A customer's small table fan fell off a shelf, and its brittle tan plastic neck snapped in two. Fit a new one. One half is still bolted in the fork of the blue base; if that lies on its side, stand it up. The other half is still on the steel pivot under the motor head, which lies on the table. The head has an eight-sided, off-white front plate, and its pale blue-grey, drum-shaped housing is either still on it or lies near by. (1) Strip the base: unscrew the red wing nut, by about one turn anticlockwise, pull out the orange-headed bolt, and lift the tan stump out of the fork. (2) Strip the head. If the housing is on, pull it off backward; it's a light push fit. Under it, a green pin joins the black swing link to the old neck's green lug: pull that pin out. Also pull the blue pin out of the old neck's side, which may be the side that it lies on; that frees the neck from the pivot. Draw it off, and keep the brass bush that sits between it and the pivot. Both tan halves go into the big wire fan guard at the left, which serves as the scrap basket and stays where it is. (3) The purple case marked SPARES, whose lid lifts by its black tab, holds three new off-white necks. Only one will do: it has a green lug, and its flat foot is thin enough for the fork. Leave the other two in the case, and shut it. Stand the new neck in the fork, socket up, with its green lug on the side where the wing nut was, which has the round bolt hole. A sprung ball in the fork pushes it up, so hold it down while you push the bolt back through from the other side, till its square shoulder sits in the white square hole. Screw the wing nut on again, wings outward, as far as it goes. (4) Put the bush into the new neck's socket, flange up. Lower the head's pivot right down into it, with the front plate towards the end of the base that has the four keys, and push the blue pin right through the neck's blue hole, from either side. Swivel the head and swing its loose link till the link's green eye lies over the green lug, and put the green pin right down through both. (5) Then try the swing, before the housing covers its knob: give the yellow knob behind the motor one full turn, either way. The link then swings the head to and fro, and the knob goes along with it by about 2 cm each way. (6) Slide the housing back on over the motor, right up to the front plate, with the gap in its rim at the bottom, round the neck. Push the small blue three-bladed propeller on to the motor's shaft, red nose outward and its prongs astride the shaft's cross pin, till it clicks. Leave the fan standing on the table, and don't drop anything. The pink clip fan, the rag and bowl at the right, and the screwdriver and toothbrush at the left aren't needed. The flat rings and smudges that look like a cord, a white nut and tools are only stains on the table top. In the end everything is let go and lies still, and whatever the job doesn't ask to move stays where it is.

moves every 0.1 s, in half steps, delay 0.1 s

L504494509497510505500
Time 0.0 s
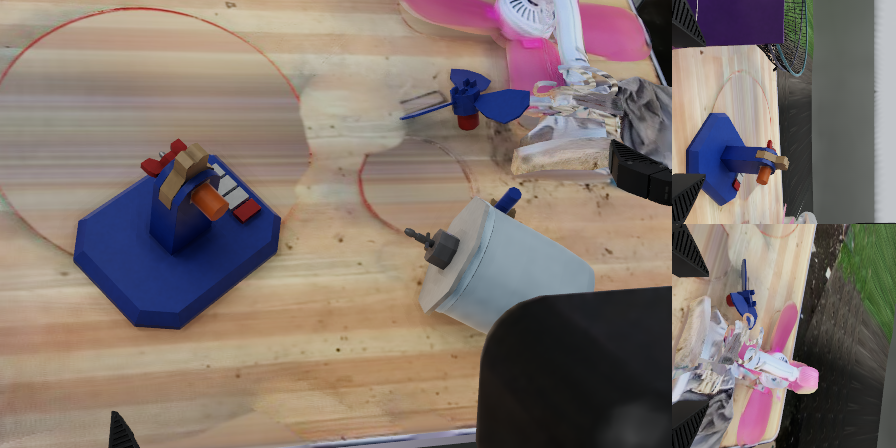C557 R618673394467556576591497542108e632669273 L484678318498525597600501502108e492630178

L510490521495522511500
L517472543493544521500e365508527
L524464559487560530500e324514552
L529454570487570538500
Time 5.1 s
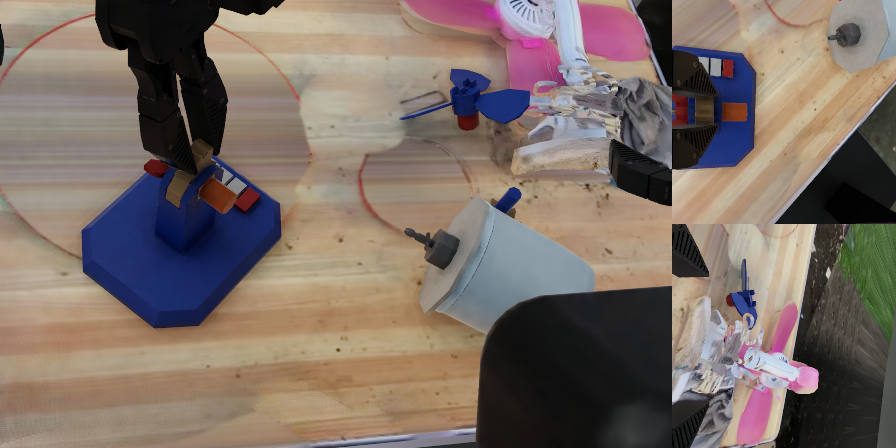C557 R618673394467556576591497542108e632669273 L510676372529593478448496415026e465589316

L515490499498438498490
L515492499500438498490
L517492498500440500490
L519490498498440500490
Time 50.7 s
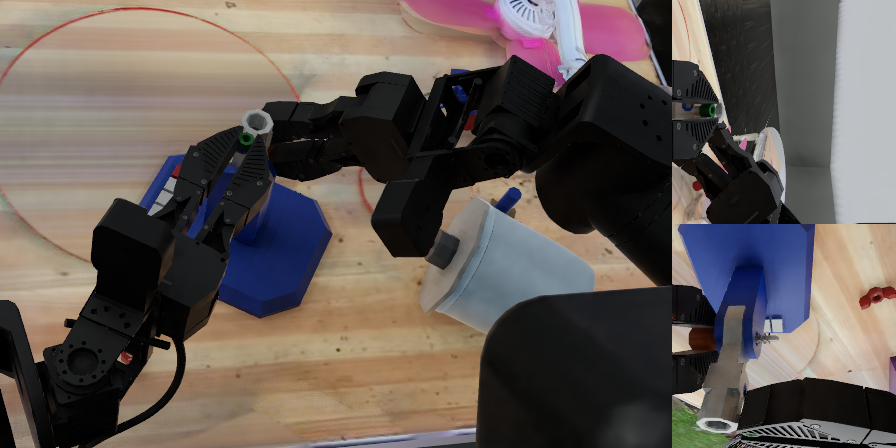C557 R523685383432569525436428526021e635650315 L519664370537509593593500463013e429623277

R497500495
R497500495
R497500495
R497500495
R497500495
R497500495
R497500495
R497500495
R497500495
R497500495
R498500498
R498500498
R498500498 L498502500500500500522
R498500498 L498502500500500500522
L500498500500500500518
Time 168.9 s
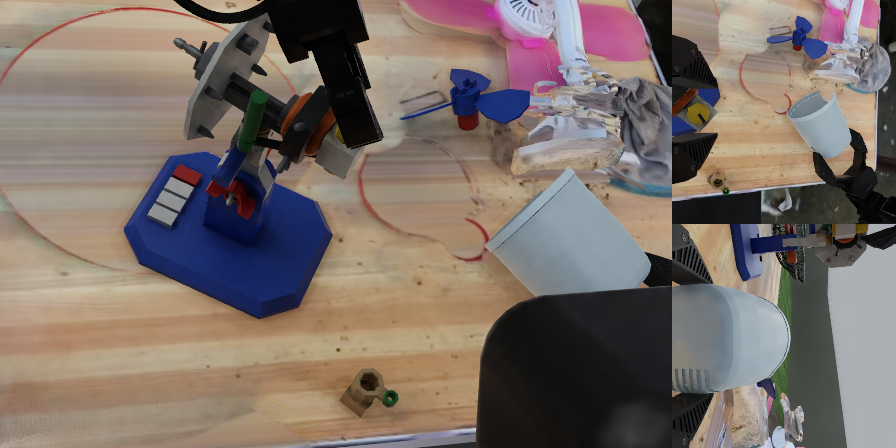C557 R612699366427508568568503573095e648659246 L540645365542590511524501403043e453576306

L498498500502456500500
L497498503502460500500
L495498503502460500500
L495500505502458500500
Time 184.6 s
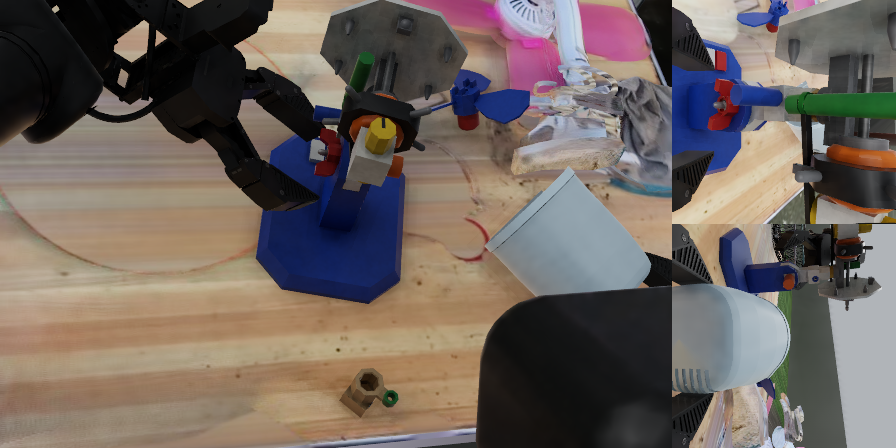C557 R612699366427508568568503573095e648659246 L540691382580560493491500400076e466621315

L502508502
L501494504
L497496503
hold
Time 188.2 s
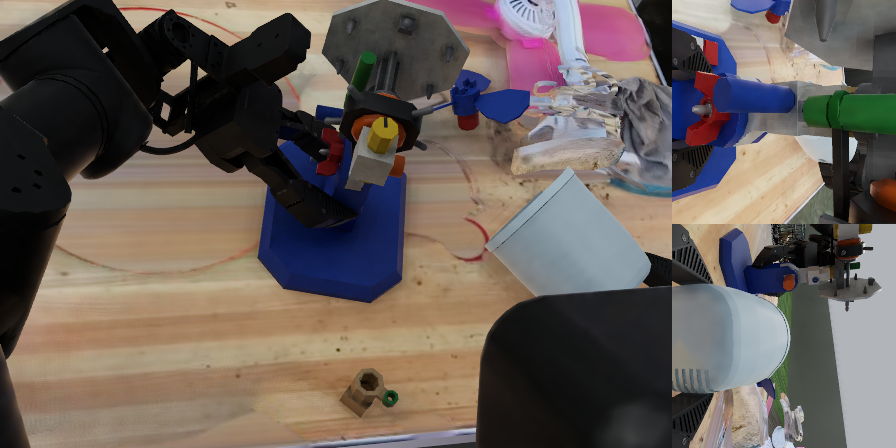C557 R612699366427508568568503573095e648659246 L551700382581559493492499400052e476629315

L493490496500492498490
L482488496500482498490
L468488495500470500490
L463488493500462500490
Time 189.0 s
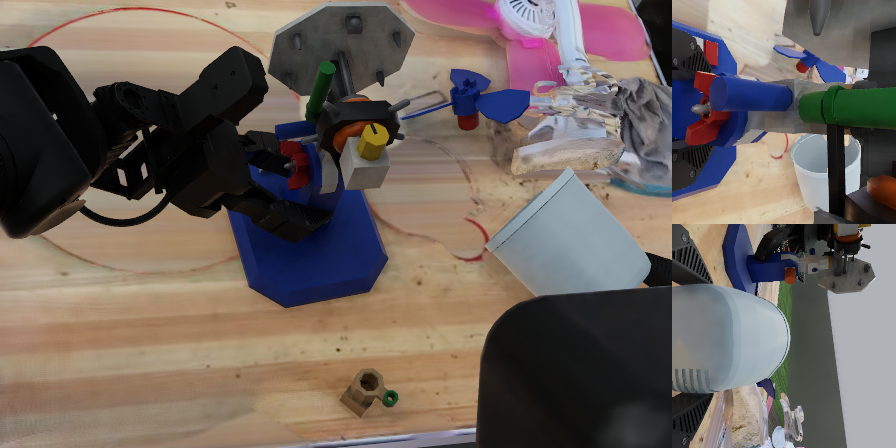C557 R612699366427508568568503573095e648659246 L540700380576559527534500406052e448621304

L460490487500456498490
L462490487500456498490
L459490489500456498490
L459490489500456498490
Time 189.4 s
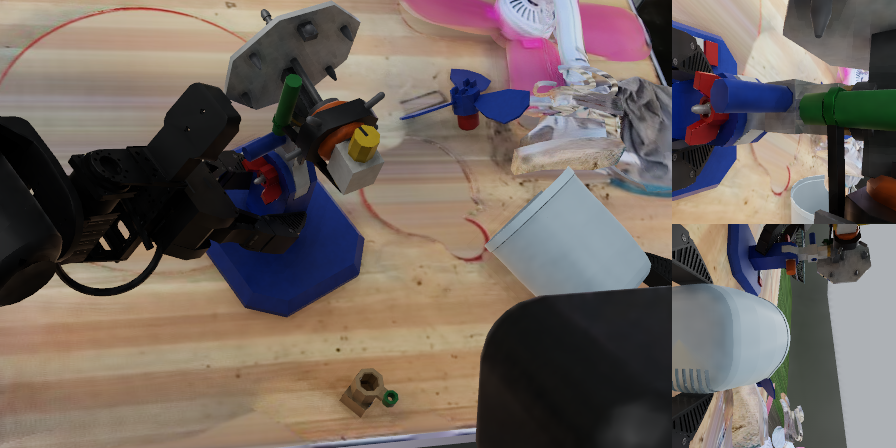C557 R612699366427508568568503573095e648659246 L532700378563560550563500422052e438619294

L459490489502454498490
L457490490502454498490
L457492490502454498490
L457492492502454498490
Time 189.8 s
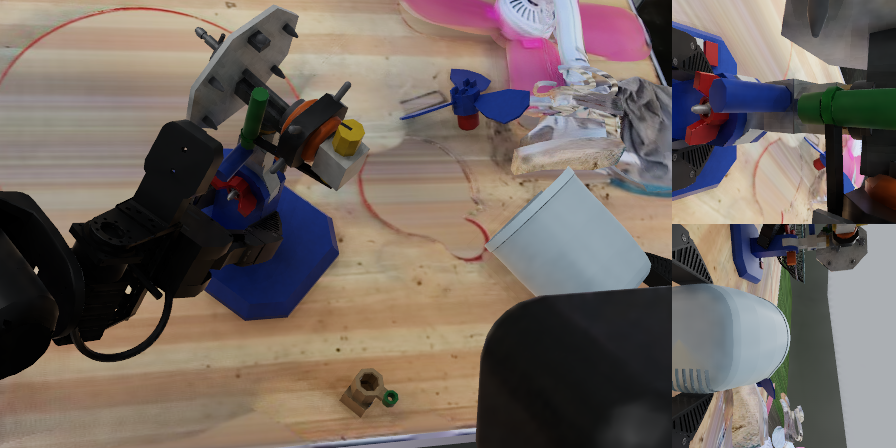C557 R612699366427508568568503573095e648659246 L523700376543560568585500447052e433621286

L466494494500464498490
L474498498502474498490
L483500502502488498490
L491504502
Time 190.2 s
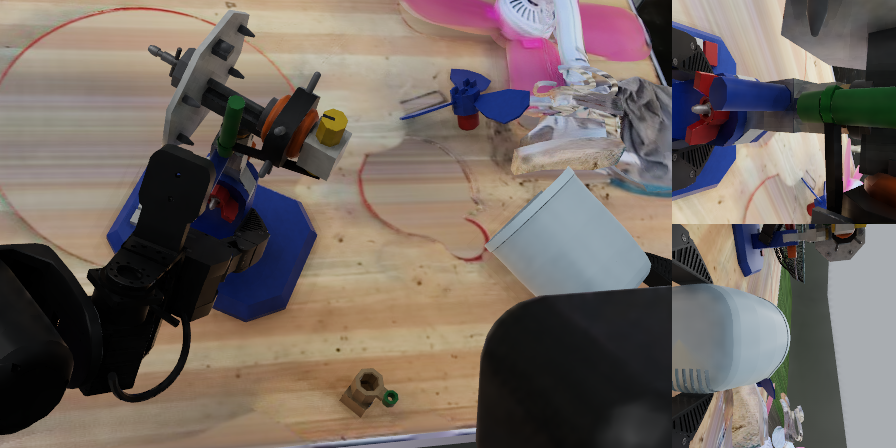C557 R612699366427508568568503573095e648659246 L518699374527559576594500467052e433624284

L493504503500498500523
L493502503500498500523
L493500503500498500519
L495500503500498500508
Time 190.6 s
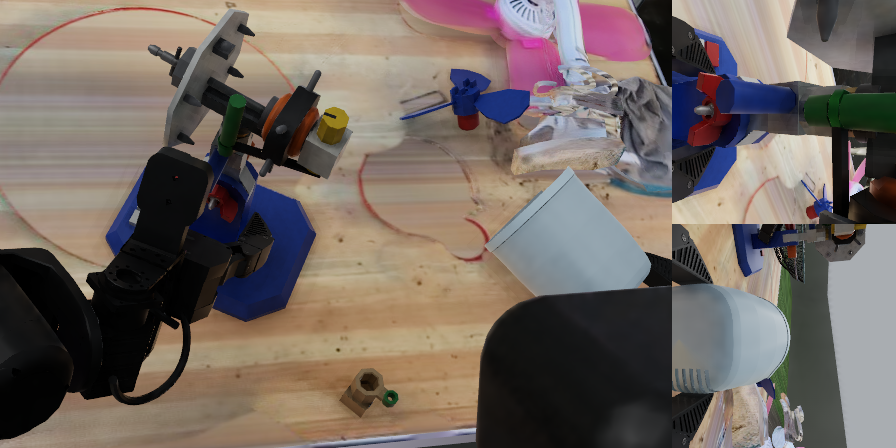C557 R612699366427508568568503573095e648659246 L517700374527559577595500467068e433624283

L495500503
L495500503
L493498503
L493498503
L495498503
L495498503
L495498503
L495498503
L495498503
L496500501
L496500501
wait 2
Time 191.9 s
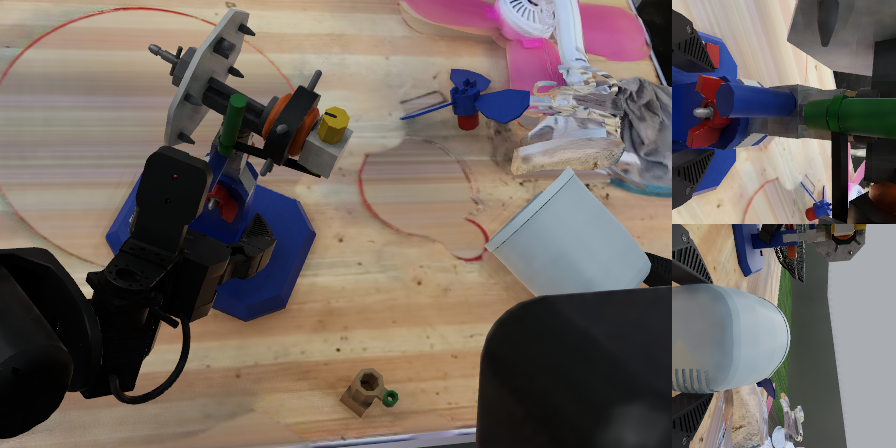C557 R612699366427508568568503573095e649658245 L517700375526559577595500468073e432624283

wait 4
R500492500 L492484480
R500482500 L487468458
R493464496493500505490 L486460445
R483450492486498507490 L488458444
R452438475462488522490 L490458461505508497500
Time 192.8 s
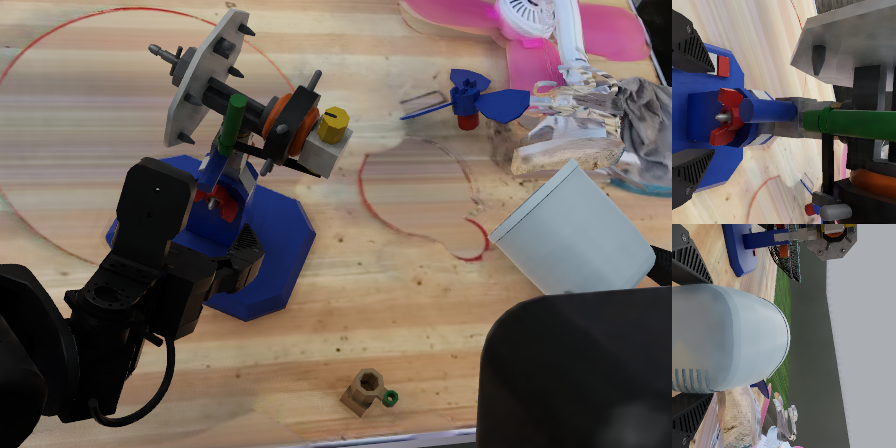C557 R611694366427508567568508573095e652655244 L513694367525559577595500469073e428621276

R428434463441482536490 L494456474511512496500
R412430455433478540490 L482430471520520492500
R411430457433478540490 L478404460527528488500
R415430460436478539490e539476538 L465388457532532485500
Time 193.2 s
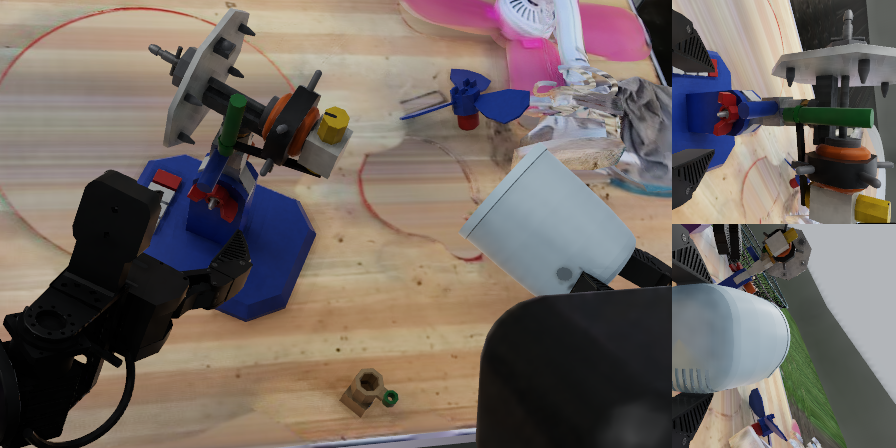C557 R597681360417513554552554566095e663645242 L511681361538548579590500457073e423615262

R417430460436478539490e528490549 L466382453535534483500
R420426465437480541490 L459384456536532486500
R419428467437480541490 L458388458535534490500
R421434468435480541490 L455434482536536506500
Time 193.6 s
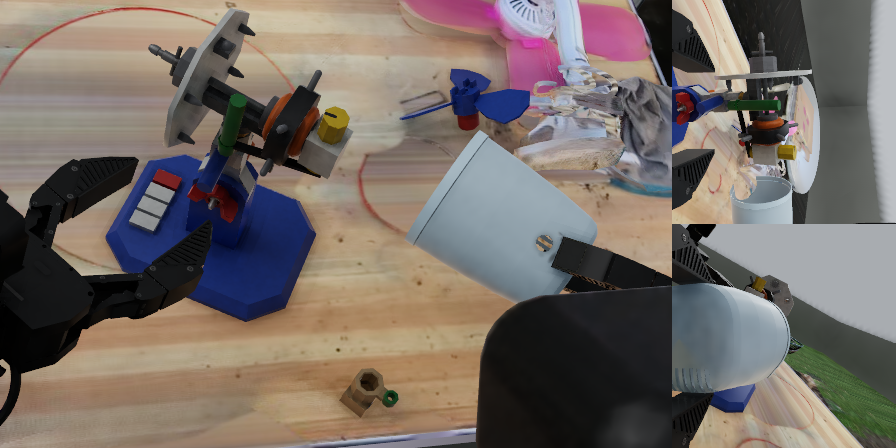C557 R580667352407508536521591535095e669642252 L505657350562523575576504435073e420608243

R419436467438480539490 L452476505540538523500
R433464487462486524490 L450524532540544542500
R448488503486492509490 L446546547539546552500
R466496513 L446536555539548554487
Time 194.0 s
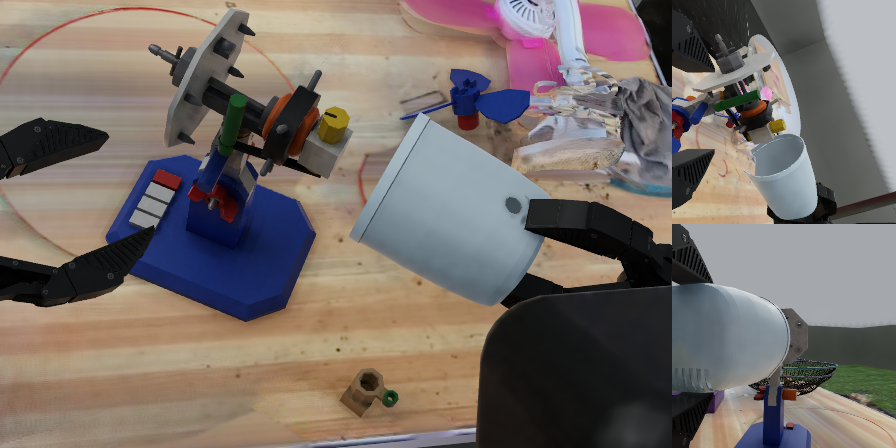C557 R566657348403498525498600502095e671641263 L497655350580519557548537420073e420609248

R477496509 L448516556537550552487
R488498506 L481486574535550545485
R496498501 L513470589529548542491
L540456593525544534495
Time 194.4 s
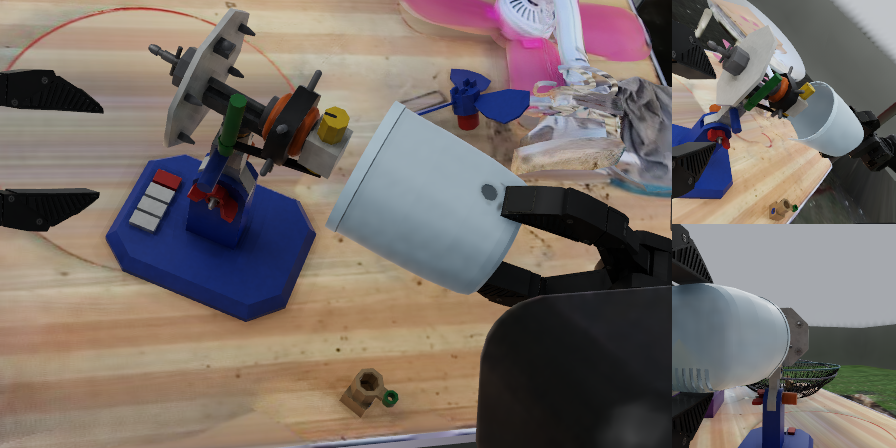C557 R562656349403497524497600502095e670643266 L491658361587538531499564424059e425611272

L547452593522538530500
L535464570516526520500e570482606
L522476548509514512500e554486570
L501498521502506509500
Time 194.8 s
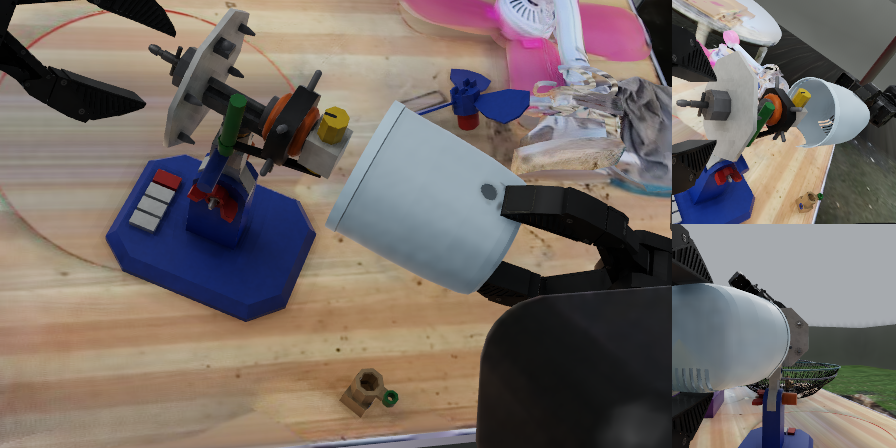C557 R562656349403497524497600502095e670643266 L500650376585550516469571437056e438609297

L503498507
hold
hold
hold
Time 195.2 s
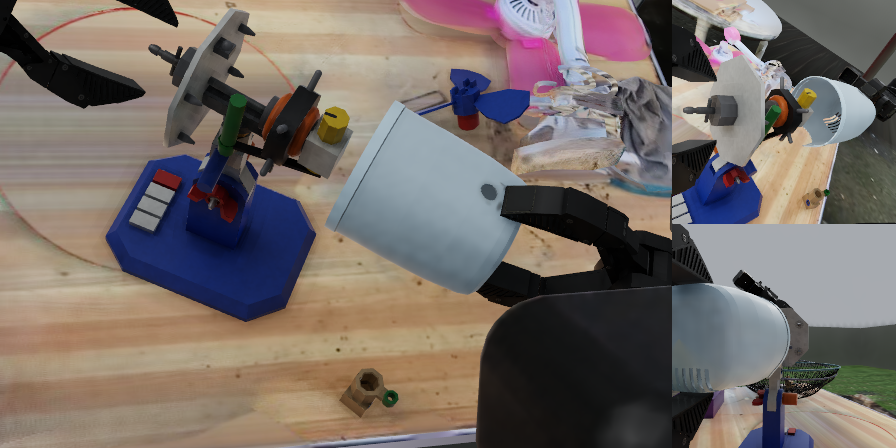C557 R562656349403497524497600502095e670643266 L500650378584552514467571438056e441608300

R495500505 L518510502
R490500508 L536520506502498500500
R486500509 L542522503
R486500509500498500490 L535518500
R490500506 L518508502500500500465
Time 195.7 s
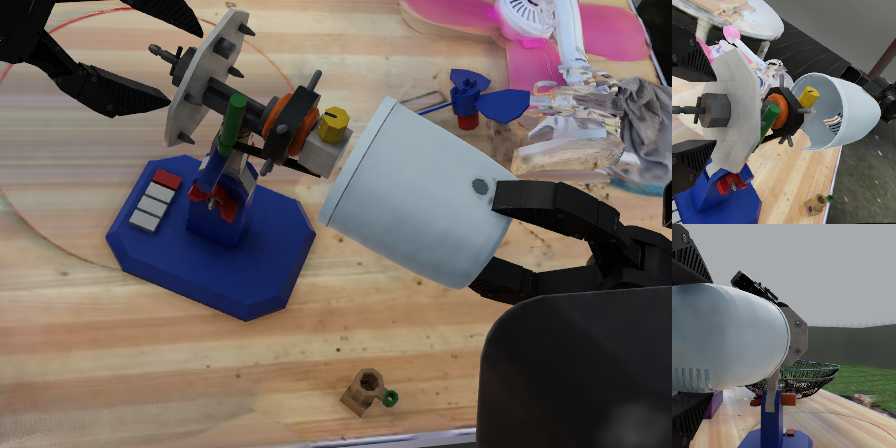C557 R560656350403497524497600501095e670644268 L505653379584552516467571438056e441608300

R497498503 L508504500498502500465
L502502498498500500473
L502502500500500500489
L502502498500500500489
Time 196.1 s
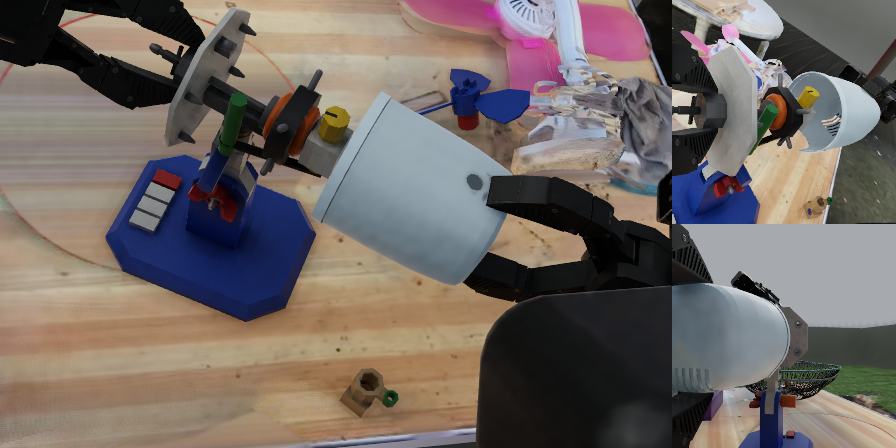C557 R559656351403497524497600501095e669644269 L507654379584552516467571438034e441609301

L502502498500500500488
hold
hold
hold
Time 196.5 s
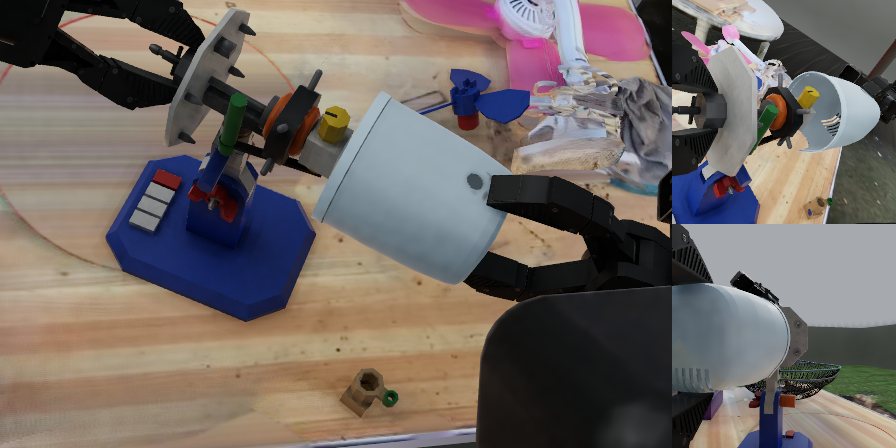C557 R559656351403497524497600501095e669644269 L507654379584552516468571438034e441609300

hold
R496502501
R491502504
R481500512
R474498517
R465496519
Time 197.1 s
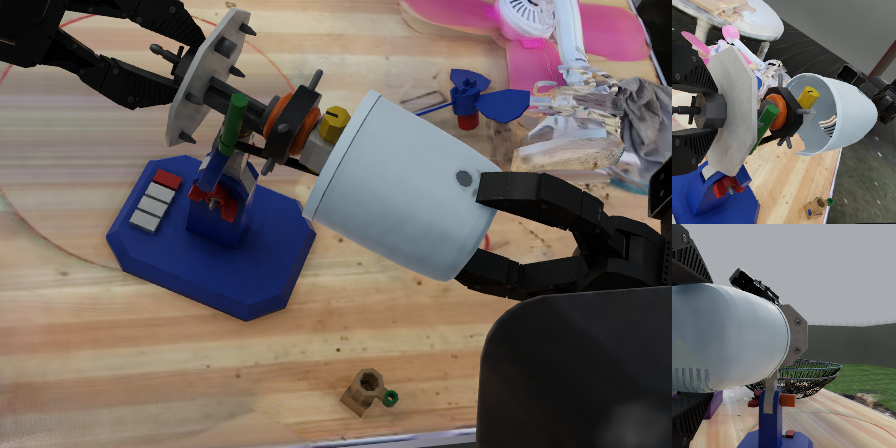C557 R557656352403498523498600501095e668646271 L507654379584552516468571438034e441609300

R463496520
R461494520
R461494520
R461496520
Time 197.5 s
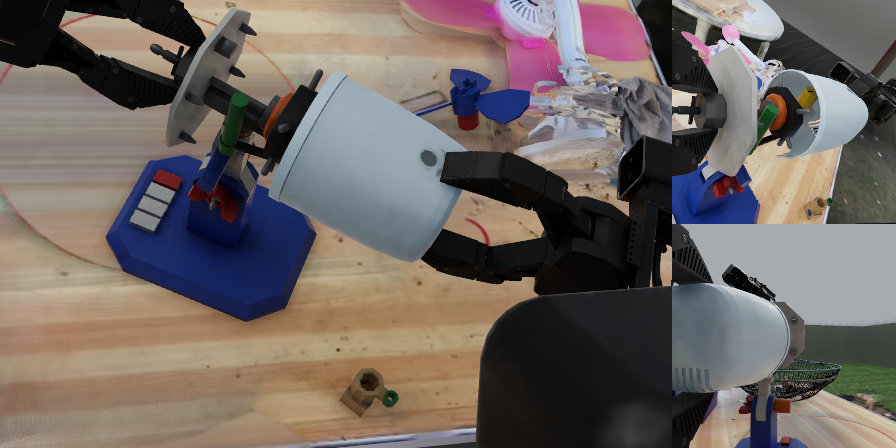C557 R549656356403498523498600501095e664650276 L507654379584552516468571438034e441609300

R461496520
R461496520
R461494520
R462494522
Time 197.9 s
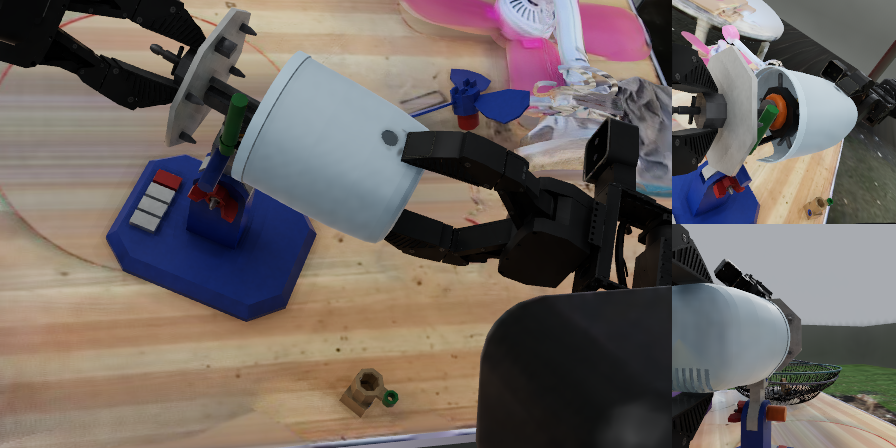C557 R542656359403498523498600501095e659654280 L507654379584552516468571438034e441609300

R462494522
R467496517
R475500513
R481500510
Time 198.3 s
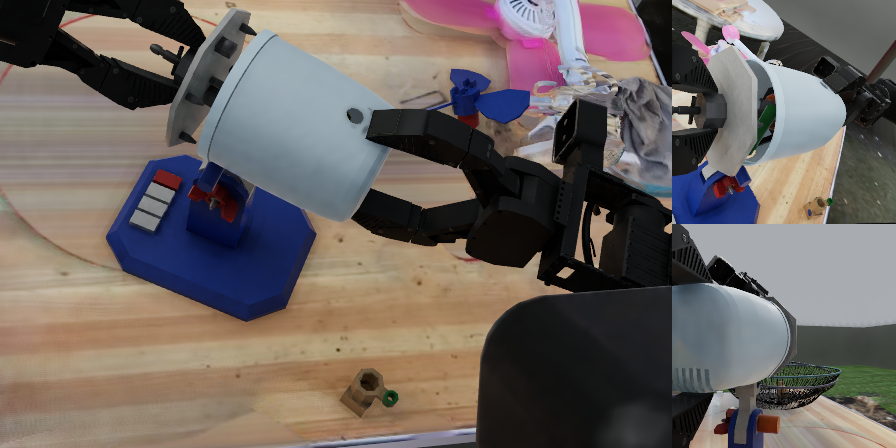C557 R535655363403497523497600501095e653657284 L507654379584552516468571438034e441609300

R483498511
R483498511
R481498510
R482498508
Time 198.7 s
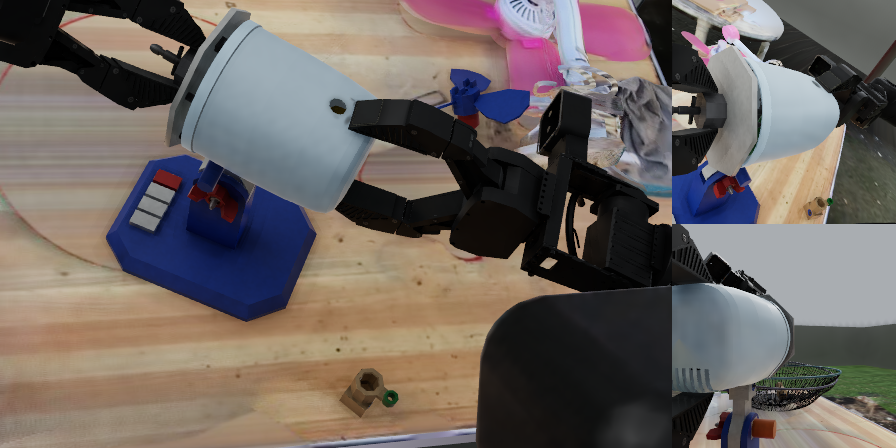C557 R532655365403497523497600501095e651658287 L507654379584552516468571438034e441609300

R484498509e493500515
R488500506e497498512
R493500503
L505500497
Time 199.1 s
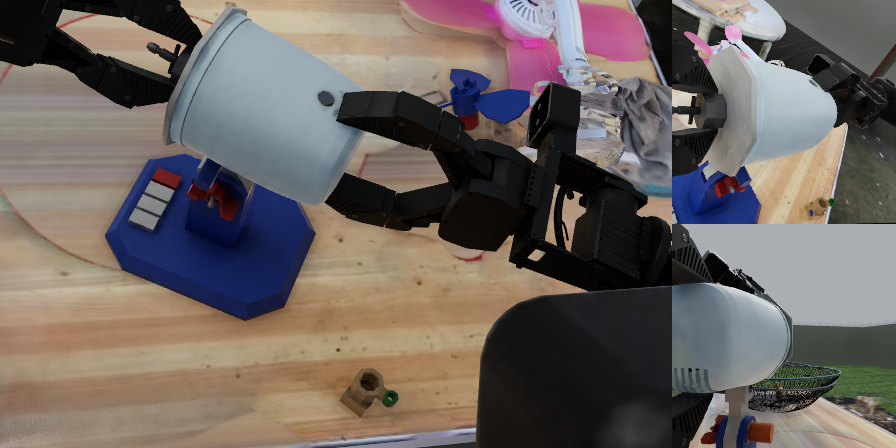C557 R530655366403497523498600501095e650658288 L506654379584552517468571437034e441609300

L505500497
L505500497
L505500497
L505500497
L505500497
L505500497
L505500497
L505500497
L505500497
L505500497
R498500502500500502514 L505500497500502500521
R498500502500500502513 L505500497500502500521
R513502497500500500511 L493490496500502500518
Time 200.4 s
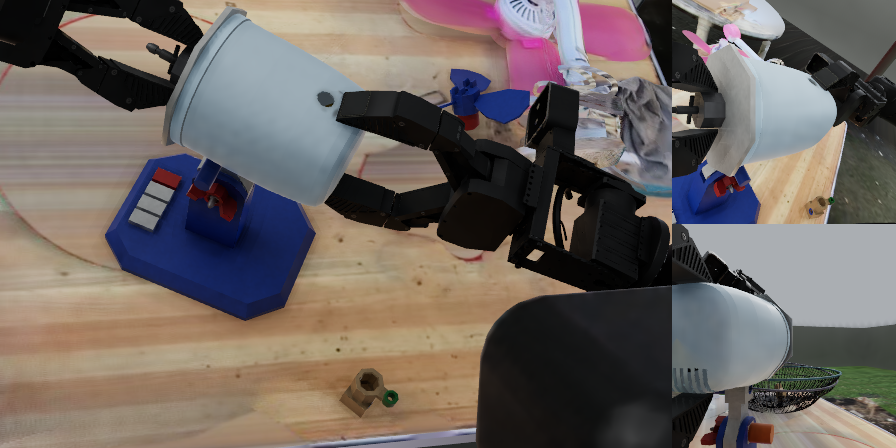C557 R530655366403497523497600501099e650658288 L507654379584553516467571437041e441608300

R527502492500500500506 L476480499500500500508
R558506491498502498500 L457464490502498502500
R579508487497504495500 L446452477501498504500
R586526538482528471500 L456438443499502514500
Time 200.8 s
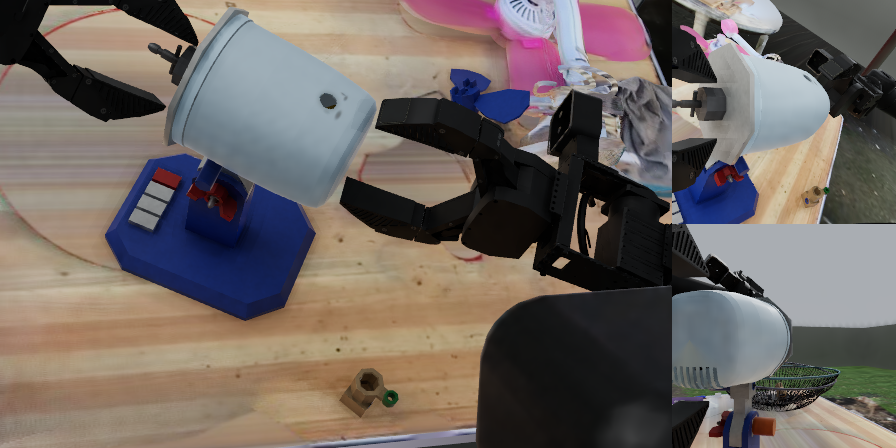C557 R537655364403497524497600501108e654655286 L502651376583555514465569437053e439606297

R579544586468552450500 L473432414497506522500
R570546598467558445500 L481420393496510526500
R563552592469554448500 L483420387496510528500
R543538571478540462479 L501434389496510534500
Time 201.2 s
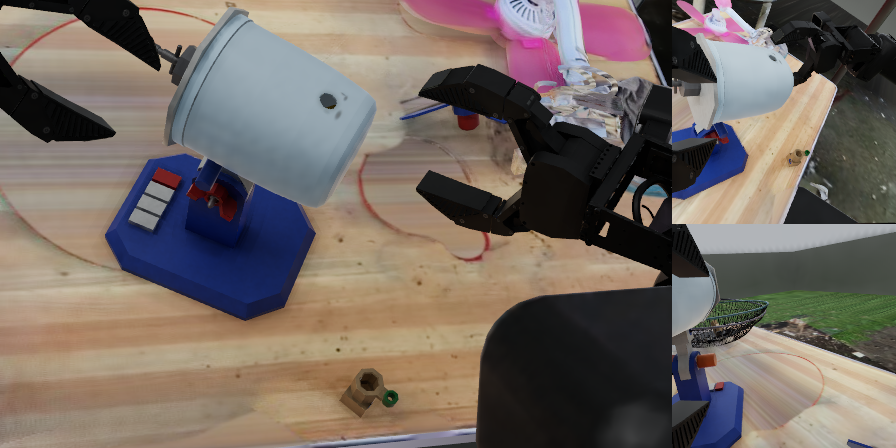C557 R555667381423538551529592474108e659653283 L495640358572569507451559436054e428596282

R523524550485528476479 L520448394495510538500
R518526539488522481460 L555474394494508544500
R515526534489518483469 L575496398495502548500
R515526532491516486460e474504533 L587510399496498544496
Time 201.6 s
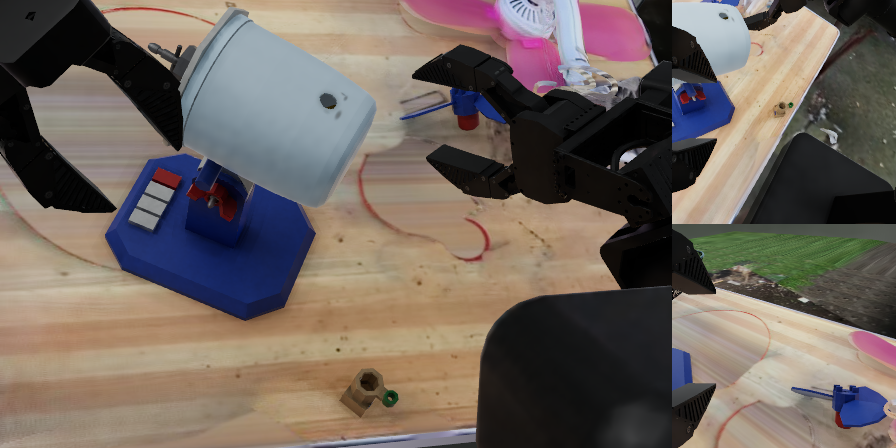C557 R561674392444558559539581457077e651656291 L501634336549587500434537435054e425588272

R515528532491516486470 L586516403497494540500
R521538535488520481463 L583540433497492530495
R524544540486524478475 L578562462499494524500
R531562554482530471482 L573588494496492516500e570452590
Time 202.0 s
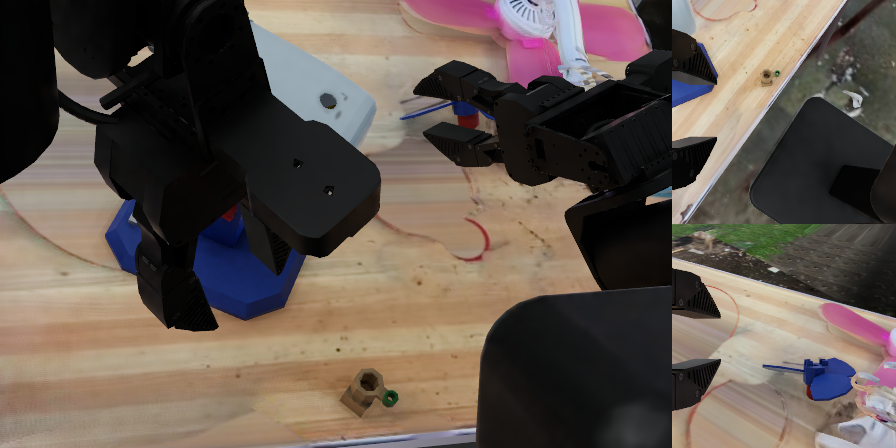C557 R566681398461569561542572445035e644657298 L518641321525597499431518430050e431577279

R538580566479536465492 L573602515497494512500e582472601
R526562555484528472500 L568608524495492511500
R514542538488520481500 L572608527494490509500
R508520520494510492500 L572610527494490507500
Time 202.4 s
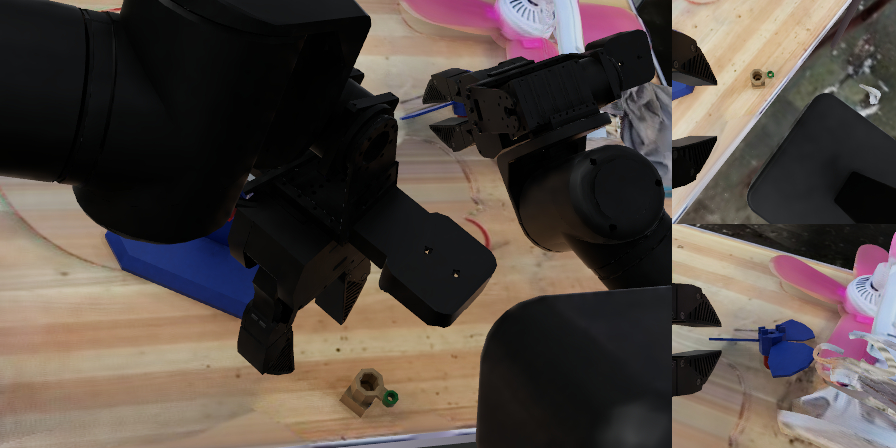C557 R574695409490582556542555428023e632657308 L533662324516599499433511427049e448573299

R499506506 L571610529496490509500
L568604526496490509500
L566596525496490507500
Re509492506 L548570521497492503500
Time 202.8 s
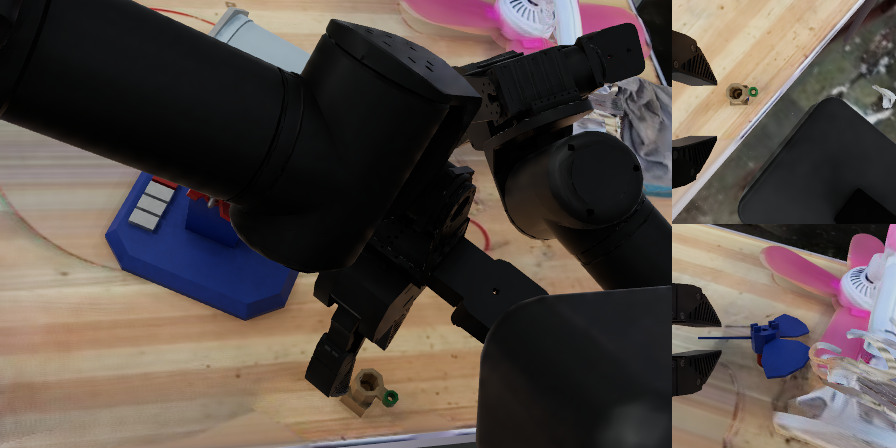C557 R574697410493583555541552425023e629656311 L548684329510600498437505423049e467581315

Re510490509 L533548516497494503500
L515520514
L506504508
L501498506
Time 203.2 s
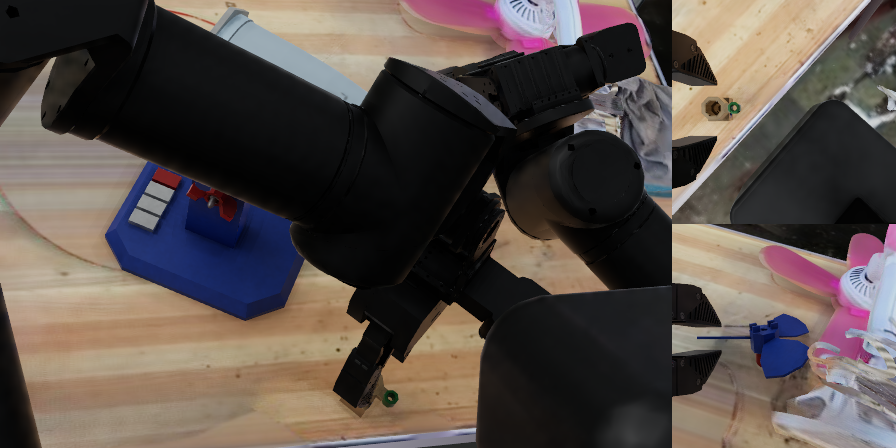C557 R574697411493584555541552425023e630655312 L553692331507600497438502421049e477588320

L501498506
L501496506
L501496506
L501496506
L501496506
L501496506
L501498504
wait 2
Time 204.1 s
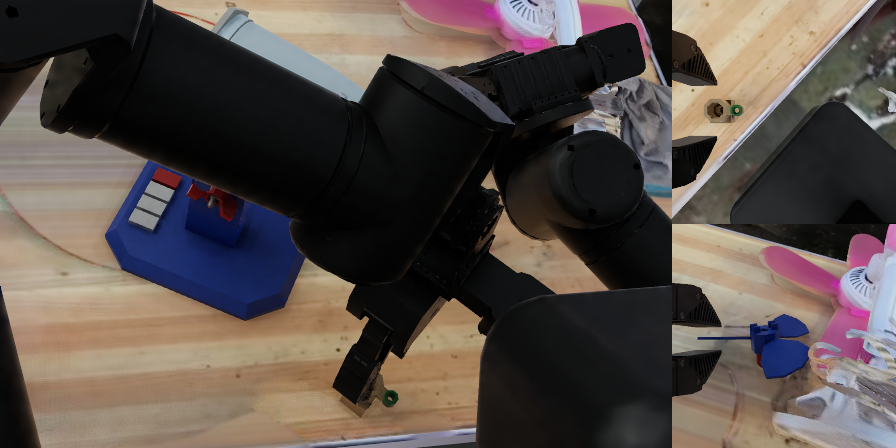C557 R574696411493583555541552425023e630655312 L553692332508600497439502421049e477588320

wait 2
R498514510 L502514498
R496528519502502498500 L504532499
R493538521 L503546497
R494540519 L503548497e499544504
R496528516 L501534496e495542503
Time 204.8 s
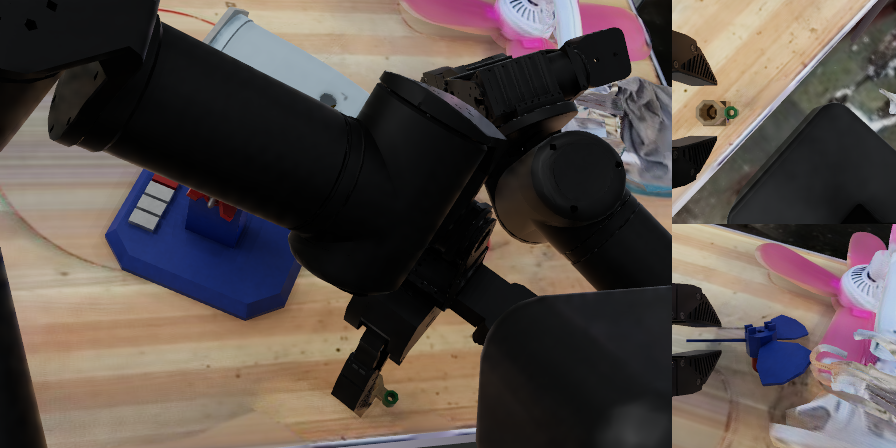C557 R574701415494582556541554426023e627655312 L554698332508600498439503421049e478592321

R496520509 L501522494
R495508503 L502510498
R496504499 L500504500
R498502498498500500477 L500502500500500498466
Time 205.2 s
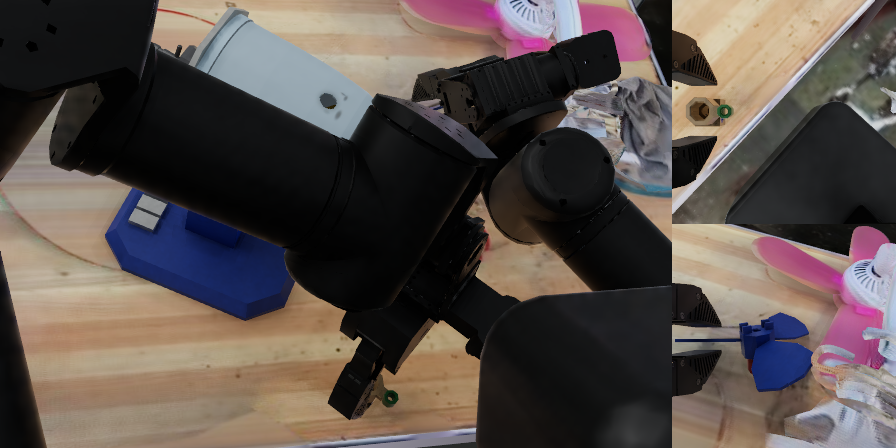C557 R574704416494583556541553426023e626655313 L554702332508600497439502421049e477597321

R498502498498500500477 L500502500500500498466
R497504497498500500485 L500502498500500500474
R497504497 L501502496500502500490
L501502496500502500490
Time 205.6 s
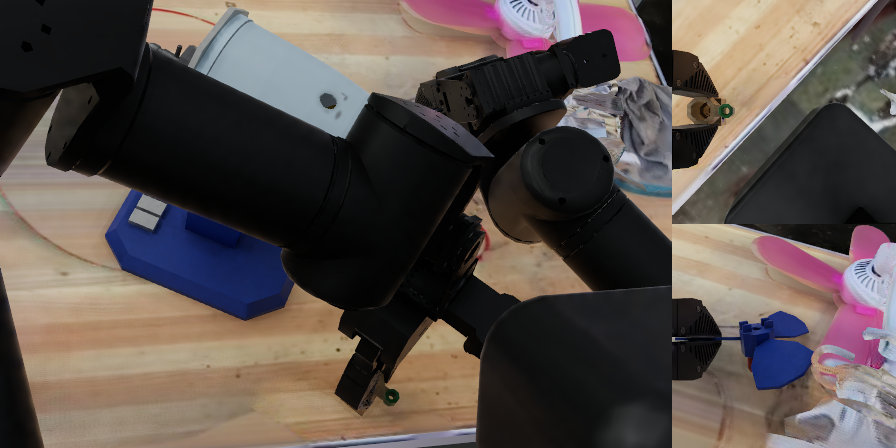C557 R573705416494583556541553425003e625655313 L554702332508600497440503420026e477597321

L501502496500500500490
hold
hold
hold
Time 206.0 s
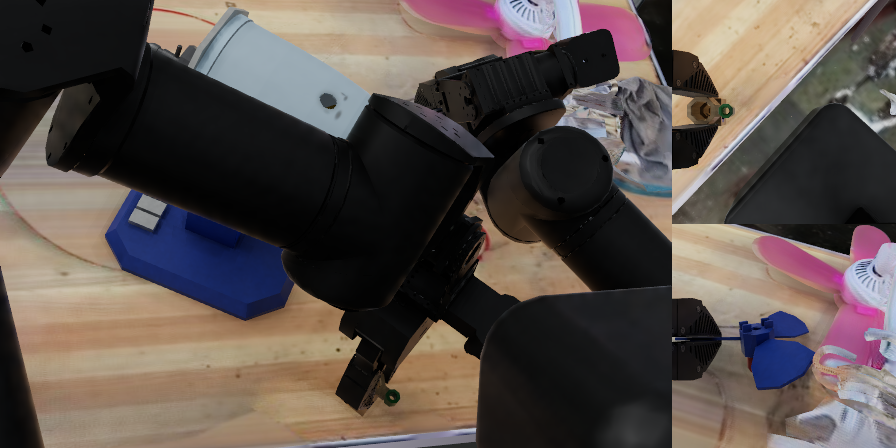C557 R573705416494583556541553425003e625655313 L554702332509600497440503420026e477597321

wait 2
R498500500 L500496498
R496498499 L500490498
R488494497 L500464500
R482488498 L499436504
